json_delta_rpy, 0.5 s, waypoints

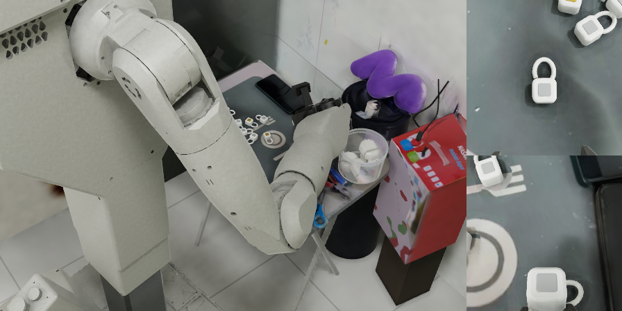R 557 -73 68, 21 61 -76, 95 -32 1, 19. L 478 203 77, 26 -51 -82, -89 -45 0, 40. Base. Head 0 63. Camera -492 -886 1381, 47 48 -74, 72 -70 0

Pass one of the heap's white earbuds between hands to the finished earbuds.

{"right": {"position": {"x": -0.5, "y": 4.0, "z": -10.3}, "rotation": {"roll": 0.0, "pitch": 0.3, "yaw": 0.0}, "grip": 0.16}, "left": {"position": {"x": 3.5, "y": -8.8, "z": -19.9}, "rotation": {"roll": 0.1, "pitch": 0.6, "yaw": 0.5}, "grip": 0.45}, "base": {"forward": 0.0, "left": 0.1, "turn_left": 0.0}}
